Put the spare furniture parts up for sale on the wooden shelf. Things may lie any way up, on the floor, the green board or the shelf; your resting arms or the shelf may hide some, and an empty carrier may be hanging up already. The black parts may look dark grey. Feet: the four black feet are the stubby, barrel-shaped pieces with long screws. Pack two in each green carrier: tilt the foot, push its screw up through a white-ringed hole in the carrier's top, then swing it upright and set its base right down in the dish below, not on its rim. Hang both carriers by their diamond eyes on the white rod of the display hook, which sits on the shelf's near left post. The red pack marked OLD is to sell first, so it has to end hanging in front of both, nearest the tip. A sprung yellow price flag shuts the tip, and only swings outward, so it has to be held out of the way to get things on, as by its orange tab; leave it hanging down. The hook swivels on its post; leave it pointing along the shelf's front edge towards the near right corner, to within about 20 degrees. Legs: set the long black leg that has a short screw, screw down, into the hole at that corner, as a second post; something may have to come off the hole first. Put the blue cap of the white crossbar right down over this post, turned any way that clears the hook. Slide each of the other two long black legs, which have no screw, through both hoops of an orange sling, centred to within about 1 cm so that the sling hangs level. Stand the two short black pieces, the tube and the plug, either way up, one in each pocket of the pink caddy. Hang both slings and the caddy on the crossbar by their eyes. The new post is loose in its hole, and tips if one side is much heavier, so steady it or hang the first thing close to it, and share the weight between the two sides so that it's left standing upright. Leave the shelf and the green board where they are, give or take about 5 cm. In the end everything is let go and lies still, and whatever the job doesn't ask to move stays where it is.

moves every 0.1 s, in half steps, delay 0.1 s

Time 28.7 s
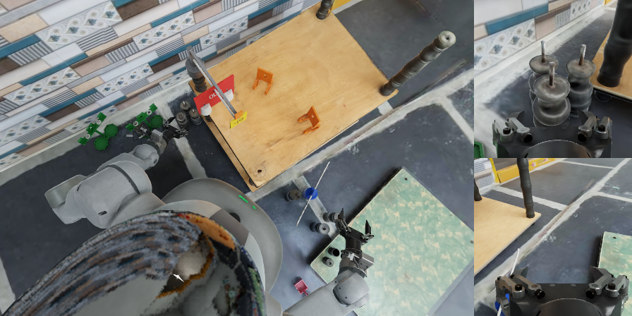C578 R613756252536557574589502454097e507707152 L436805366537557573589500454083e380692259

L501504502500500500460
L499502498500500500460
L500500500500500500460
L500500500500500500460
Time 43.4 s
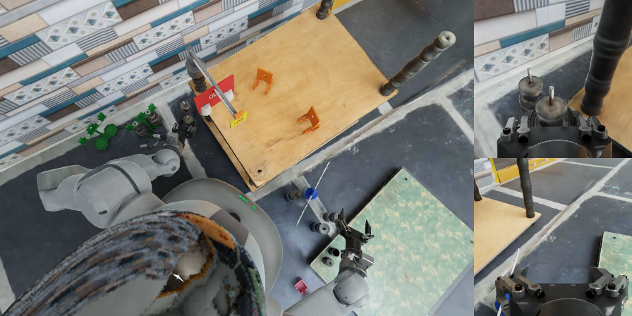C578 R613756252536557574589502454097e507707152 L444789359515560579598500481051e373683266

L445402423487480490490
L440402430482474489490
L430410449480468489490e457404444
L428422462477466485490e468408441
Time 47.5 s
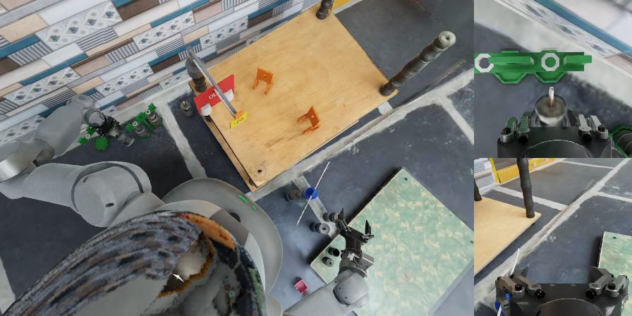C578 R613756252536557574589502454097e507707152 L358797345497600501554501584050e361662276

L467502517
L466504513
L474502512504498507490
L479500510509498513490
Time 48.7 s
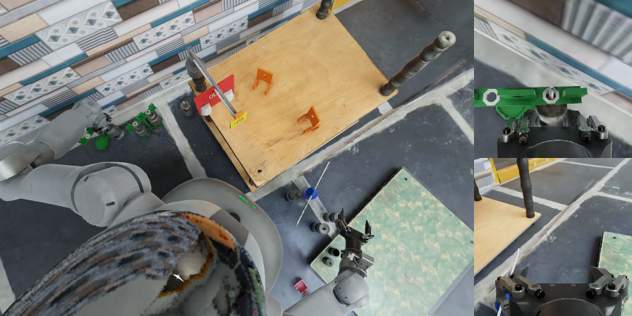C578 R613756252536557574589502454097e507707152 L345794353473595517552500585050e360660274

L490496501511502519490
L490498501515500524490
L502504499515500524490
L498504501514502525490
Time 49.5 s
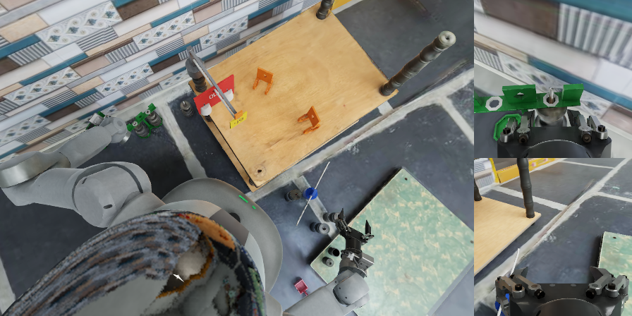C578 R613756252536557574589502454097e507707152 L341792356445576535553500585050e363668272

L494506500514502525490
L492506499515500527490
L496508495507500515490e525542484
L498506494e513522481
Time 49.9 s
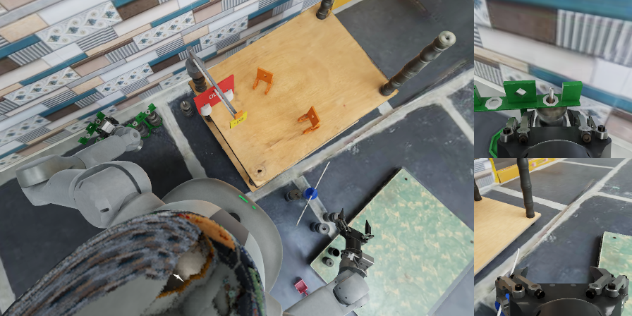C578 R613756252536557574589502454097e507707152 L340791357432559543553499585050e369677272

L496500498
hold
hold
hold
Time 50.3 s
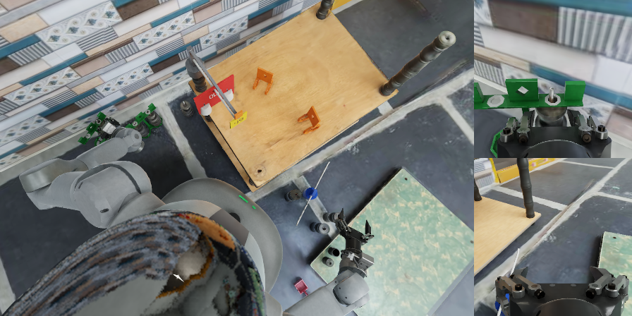C578 R613756252536557574589502454097e507707152 L340792356431558543553500585050e370680269

L500498503
L500498506501500502490
L500500506e511518482
L500504503e515522477
L498510494
L497506500
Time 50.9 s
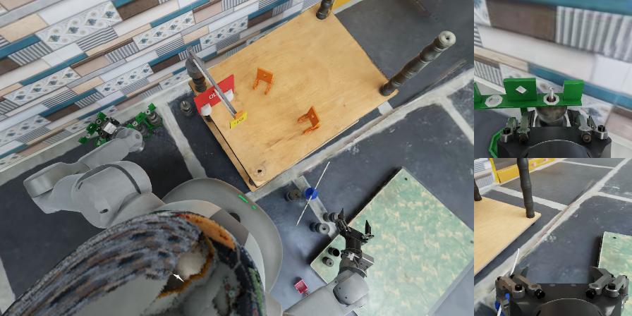C578 R613756252536557574589502454097e507707152 L340793357431557544553500585050e372682267

L500506503
L500510500e516520481
L500506500500500500514e514518480
L499504496500498500508
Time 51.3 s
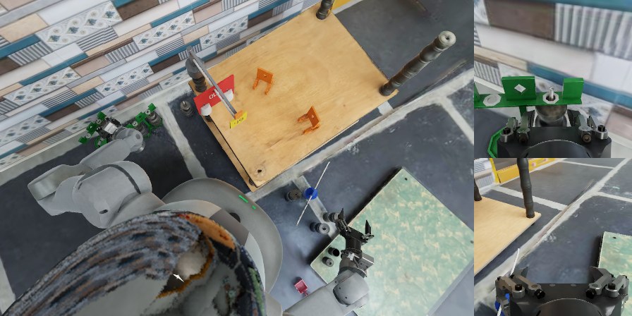C578 R613756252536557574589502454097e507707152 L340794357430557544553500585051e374684265

L498498504500500500506
hold
hold
hold
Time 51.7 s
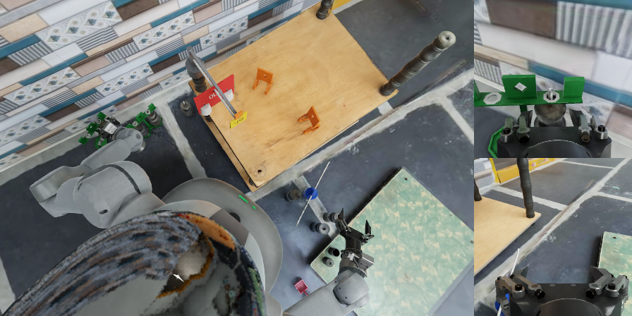C578 R613756252536557574589502454097e507707152 L340794357430557543553500585058e374685264

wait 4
L510492494
L519486489
L544466478503504500500
L564452467503506500500e490486445
L591440462502516499500e487478430
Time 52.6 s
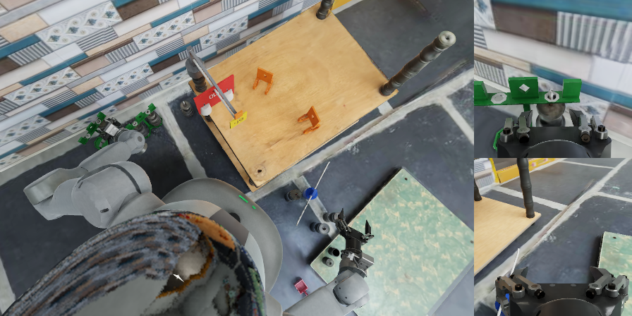C578 R613756252536557574589502454097e507707152 L344789354430556544554501584058e372682261

L605432465502524496500
L610428487503532497500
L612432501503536497500e483464462
L616438522502542499500e486470475
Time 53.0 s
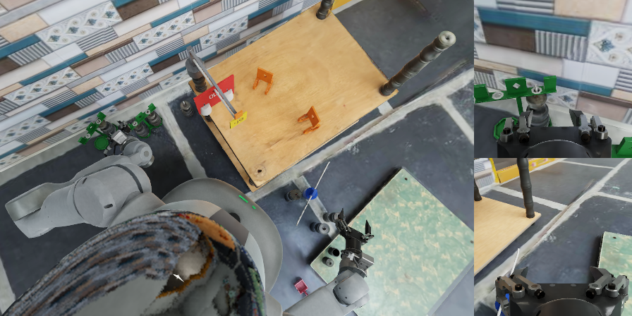C578 R613756252536557574589502454097e507707152 L364775349440556557569500573058e367675251

L617444534499544498500
L621452549497544500509
L622460550496542501509
L615480539493538501510
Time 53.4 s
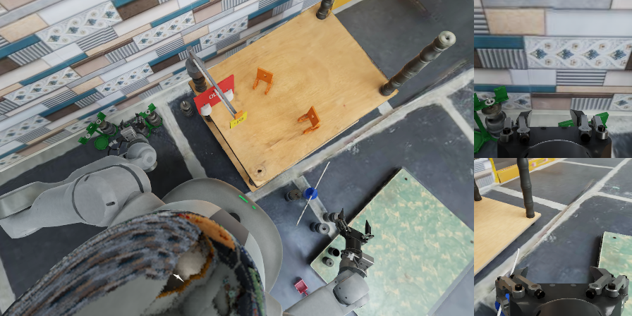C578 R613756252536557574589502454097e507707152 L387765357459557572588502548062e364669253

L606494528493536501506
L596514510494534500508e504510520
L589526500497532500506e508516512
L588554483499534498508
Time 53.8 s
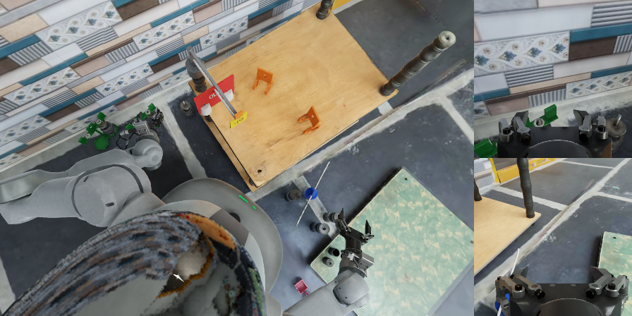C578 R613756252536557574589502454097e507707152 L408764362479560578597504524072e363668260

L593572476500542497505
L575584480500538497508
L562586492502532499506
L549582514503526500506
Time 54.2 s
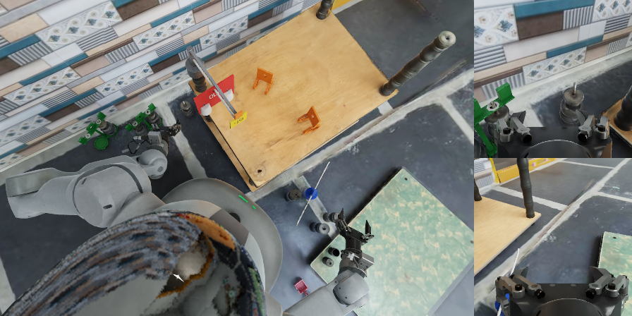C578 R613756252536557574589502454097e507707152 L427778359503559580600501496080e366674264

L538580526502522499500
L524564540503516500500
L515556545501512502500e537544516
L512540535500506500500e529532509
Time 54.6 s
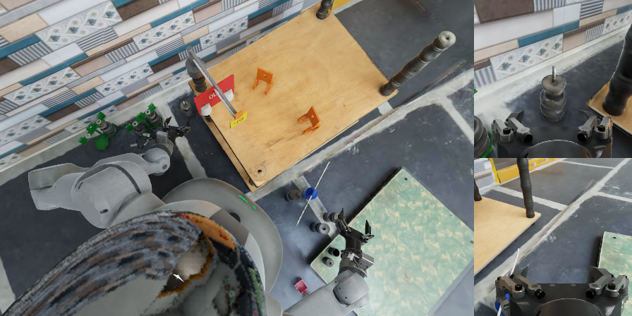C578 R613756252536557574589502454097e507707152 L435793365516558580598500480084e372682268

L502524527501502502500
L502512511
L501506502
L503502497
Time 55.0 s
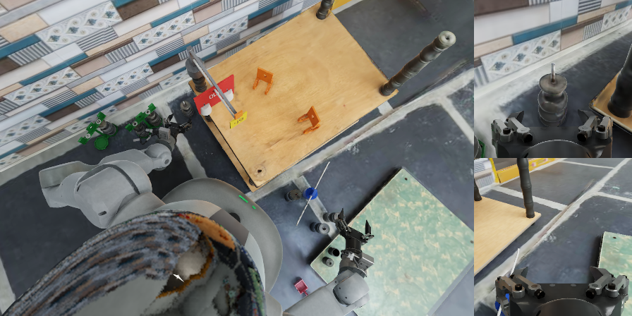C578 R613756252536557574589502454097e507707152 L435797370517558580598501478084e376686270

L504500499
L504500499
L504500499
L504500499
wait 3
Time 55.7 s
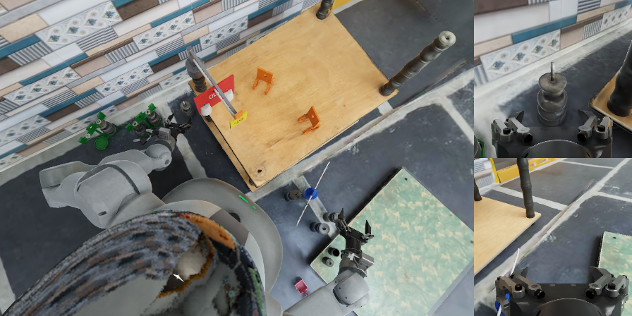C578 R613756252536557574589502454097e507707152 L436797369517558580598501478084e376687270

hold
L506514519
L512524535
L508526538
L504524526
L499516511
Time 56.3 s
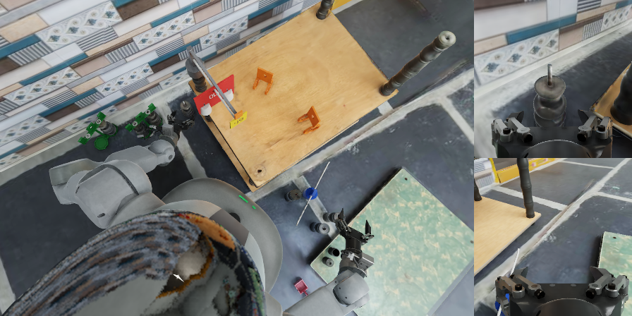C578 R613756252536557574589502454097e507707152 L438801376518557580598501478084e380690273

L499512511
L500514513
L502512514
L499512511
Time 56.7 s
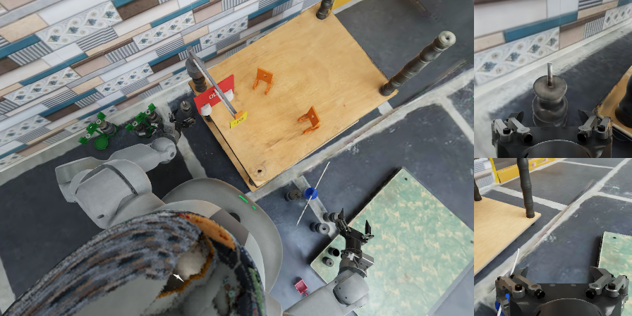C578 R613756252536557574589502454097e507707152 L439803378518557580598501478084e383692274

L499512511
L501512510
L501512510
L500508506
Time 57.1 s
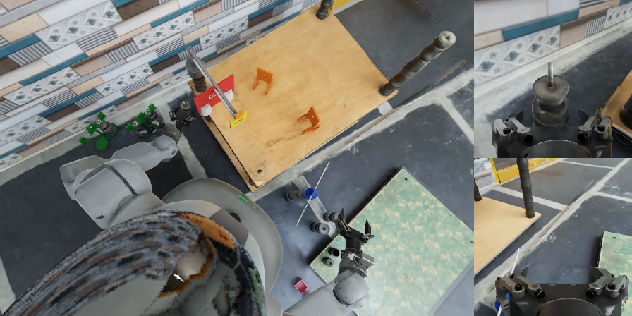C578 R613756252536557574589502454097e507707152 L440805381518557580598501478084e385694276

L497504503500500500460
L499502498499500498460
L499502498499498498460
L497500500500498500460
